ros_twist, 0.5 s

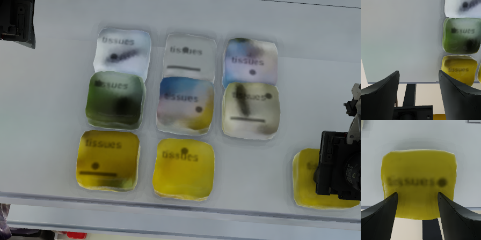R 191 -278 74, 51 -2 -86, -4 -100 0, 55. L 336 236 242, 44 -2 -90, -6 -100 0, 55. Camera 18 9 705, 39 -3 -92, 2 -100 4

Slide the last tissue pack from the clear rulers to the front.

right_twist: {linear: {x: 0.008, y: 0.103, z: -0.001}, angular: {x: -0.02, y: 0.01, z: 0.00}}
right_gripper: {position: 0.055}
left_twist: {linear: {x: 0.000, y: 0.000, z: 0.000}, angular: {x: 0.00, y: 0.00, z: 0.00}}
left_gripper: {position: 0.055}
